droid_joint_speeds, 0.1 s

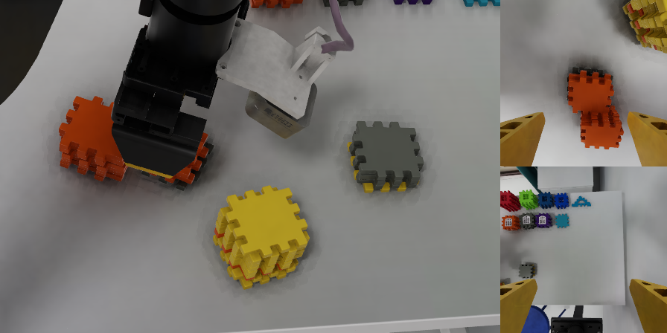R joints -12 77 98 -84 -6 -10, 276 -352 301, 46 1 -89, 0 -100 -2, 94. L joints -44 109 79 -59 -1 67, 254 69 53, 2 1 -100, -93 36 -2, 83. Camera -247 215 721, 54 -24 -81, -15 -97 19

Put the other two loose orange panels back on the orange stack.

[0.00, 0.00, 0.00, 0.00, 0.00, 0.00, 0.00, 0.00, 0.00, 0.00, 0.00, 0.00, 0.00, 0.11]
